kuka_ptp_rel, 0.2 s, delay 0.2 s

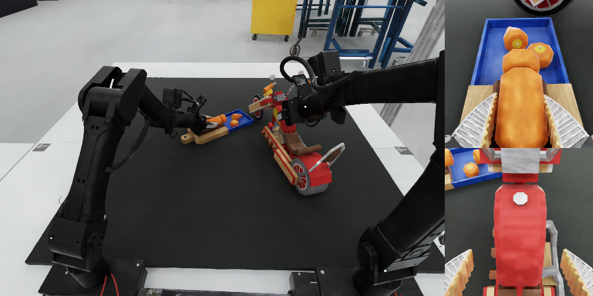R joints 14 89 58 -14 -4 -4, 413 -178 171, 68 23 -70, 32 -95 1, 65. L joints -11 139 86 22 39 23, 557 78 44, 53 -74 -42, -82 -58 -1, 34. Camera -195 -3 566, 75 4 -66, 4 -100 -1

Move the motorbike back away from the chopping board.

R: PTP_REL {A1 0.11, A2 2.41, A3 0.40, A4 1.96, A5 0.09, A6 0.09}
R: GRIP(64.2)
L: GRIP(0.3)
